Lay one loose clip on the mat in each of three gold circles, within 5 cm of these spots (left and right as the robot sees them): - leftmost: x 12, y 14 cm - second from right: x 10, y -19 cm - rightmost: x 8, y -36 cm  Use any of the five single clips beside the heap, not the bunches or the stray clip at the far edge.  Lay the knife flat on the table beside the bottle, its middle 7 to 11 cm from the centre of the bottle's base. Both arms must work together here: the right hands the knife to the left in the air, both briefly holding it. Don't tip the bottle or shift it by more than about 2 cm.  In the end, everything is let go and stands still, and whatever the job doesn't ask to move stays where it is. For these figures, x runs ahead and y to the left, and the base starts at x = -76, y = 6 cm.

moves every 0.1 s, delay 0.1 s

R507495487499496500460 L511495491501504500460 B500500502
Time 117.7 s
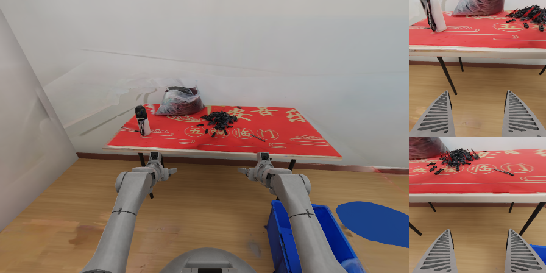C532 R562657418499562578600503499119e552600267 L445656416497563578600503502119e438600268 E500533

R513491475499492499460 L522491482501508499460
R515496478499495498460 L516496483500506500460
R515497477498495498466 L515496482500506500465
R514493471498492499475 L522493479501508499474
R520491467498491499494 L526492475501509499494
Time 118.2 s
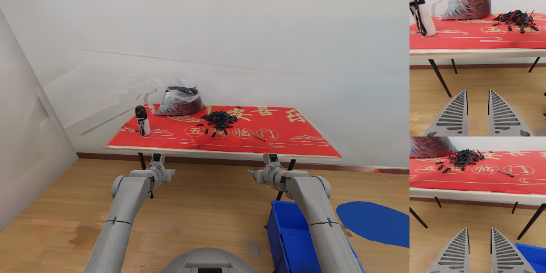C532 R566653409491563577600502510044e561602261 L453652410506561579600502491042e435601263 E500533

R514497478498494499500 L516497483500506500500
R514497478498494498500 L516496483500506500500
R514492472498492499500 L522492480501508500500
R519491467497491498500 L527491475501509500500
R512497478498495499500 L516497483500506500500
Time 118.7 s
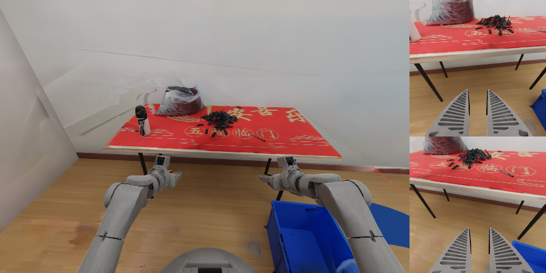C532 R572648396482565574597501523040e575602253 L464647401517559579598501479039e432601255 E500533

R512496478498495499500 L516496483500506499500
R513492472498492499500 L522492479501508499500
R519491467498491498500 L527491475501510499500
R511496479499494498500 L516496484500506500500
R510495479499494498500 L516495485501506500500
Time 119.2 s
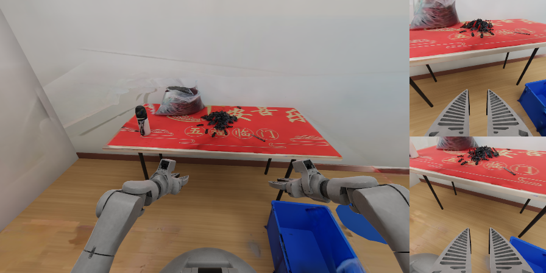C532 R579644383475568569594500534040e589598245 L474643392527557577594500467039e428600249 E500533

R512491473499491499500 L523492479501508500500
R517490468498490499500 L528490475501510499500
R509496479498494499500 L517495484501506500500
R509496479498494499500 L516495484501506500500
R511492475499492499500 L521492482501508500500
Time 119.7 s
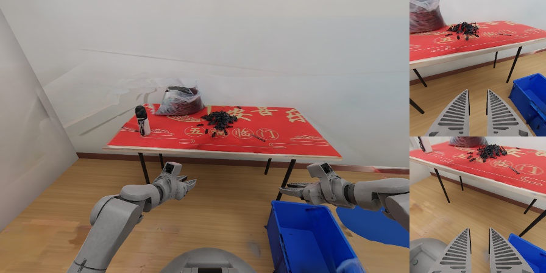C532 R585640372467569564589500545040e599592237 L484640384537556574590500456039e424599245 E500533

R514493474499493498500 L522491481501508500500
R509497478498494499500 L517494485501506499500
R506496483498495500500 L514496487501505499500
R506496486499496500500 L512496489501504500500
R505497488499497500500 L511496490500504500500
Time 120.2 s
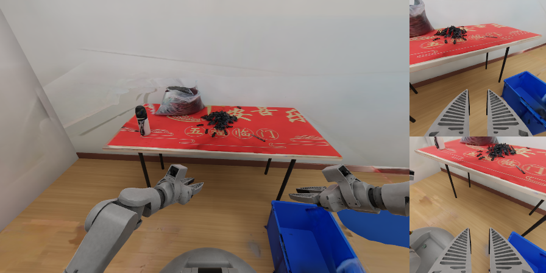C532 R590637362462571559584500554040e605587231 L492636377544554571585500447039e421597242 E500533

R504499490499497500500 L509497492500503500500
R504498492 L507498493500503500500
R503498494500498500500 L505499494
R502498495 L505499495
R502498495500498500500 L506499495500502500500
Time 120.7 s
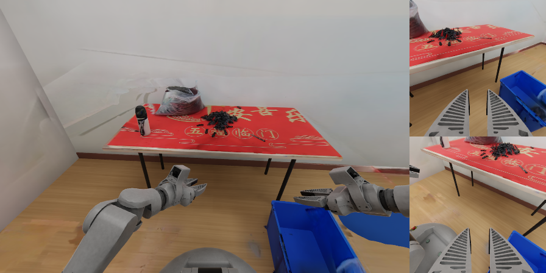C532 R592636358460571557582500557040e607585229 L496634374547554570583501444039e420597242 E500533

R502499494 L504500495
R503499495 L504500495500502500500
R502499497499499500500 L504500496
L503499497
L503499498
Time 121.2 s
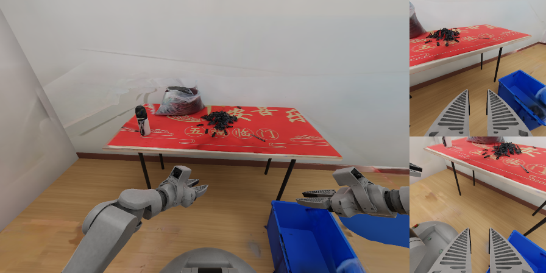C532 R593635356459572556581500559040e608584228 L497634373548554569582501442039e419596242 E500533

L503500498
L502500498
L502500498
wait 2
B505499500
B510498501
B515498501
B518497502
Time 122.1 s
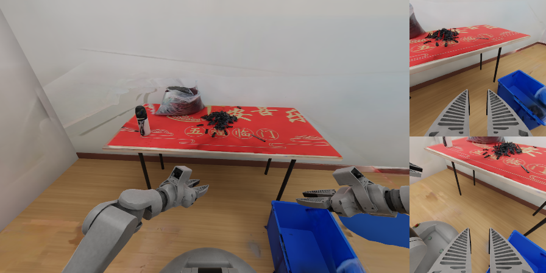C532 R593635356459572556580500559040e609583229 L497634373549553569581501442039e419596242 E500533

B520496502
B521495502
B521495502
B522494502
B522494502
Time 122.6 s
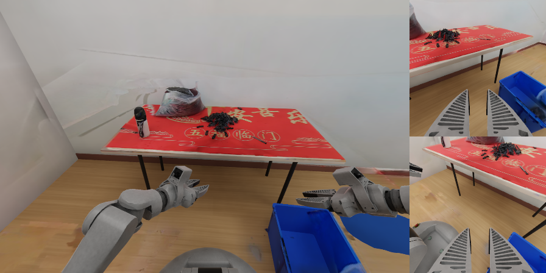C533 R590638353459572556581500559040e605586225 L495637370549553569581501441039e416600239 E500533

B522494502
B522494502
B521495502
B521495502
B521495502
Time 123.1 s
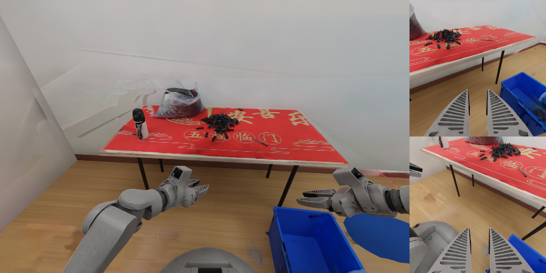C533 R590638352459572556581500559040e605586225 L494637369549553569581501442039e416599238 E500533

B521495502
B522494502
B522494502
B522494502
B522495502
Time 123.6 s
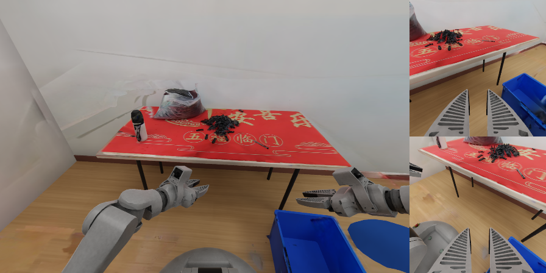C533 R594636352458572555580500560040e612585225 L499635368548553569582501443039e422598236 E500533

B521495502
B521495502
B521495502
B521494502
B522494502
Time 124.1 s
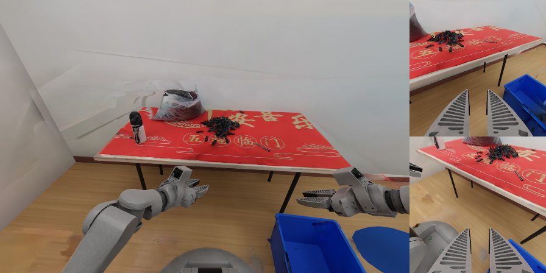C533 R594637353458572556580500560040e611586225 L499636369549553569582501442039e421599237 E500533

B522494502
B522494502
B522495502
B521495502
B521495503
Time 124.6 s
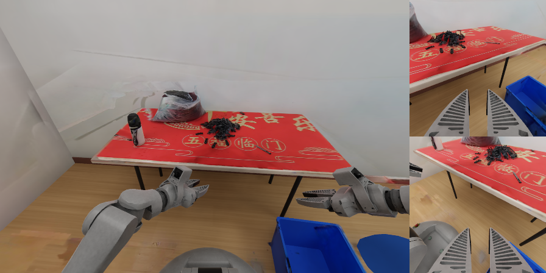C533 R595637353459572556581500559040e610585226 L500636371549553569581501441039e421598240 E500533

B521495503
B521495502
B522494502
B522494502
B522494502
